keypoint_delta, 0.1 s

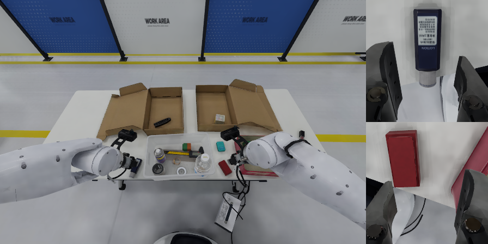R 215 595 220, -12 96 24, 92 2 38, 50. L -233 610 217, 9 95 30, 96 -1 -26, 45. Camera 682, -1 82 58, 100 1 0

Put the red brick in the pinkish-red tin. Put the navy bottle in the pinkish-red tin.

R491505496498500497506499502 L500500500504500499496500501
